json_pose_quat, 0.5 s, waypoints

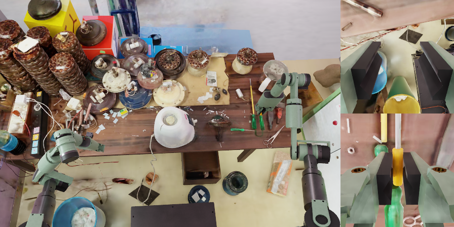R 611 -502 72, -1 0 -100, -4 -100 0, 9. L 412 347 198, 13 -6 -99, -19 -98 3, 37. Camera 63 15 1348, 40 -2 -91, -5 -100 0
{"right": {"position": [0.611, -0.502, 0.072], "rotation": [0.002, 1.000, -0.021, -0.004], "gripper": 0.009}, "left": {"position": [0.412, 0.347, 0.198], "rotation": [0.022, 0.993, -0.093, 0.069], "gripper": 0.037}}

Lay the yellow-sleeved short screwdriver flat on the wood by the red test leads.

{"right": {"position": [0.561, -0.384, 0.158], "rotation": [0.003, 0.978, -0.207, -0.004], "gripper": 0.000}, "left": {"position": [0.413, 0.148, 0.186], "rotation": [0.055, 0.948, -0.249, 0.192], "gripper": 0.038}}
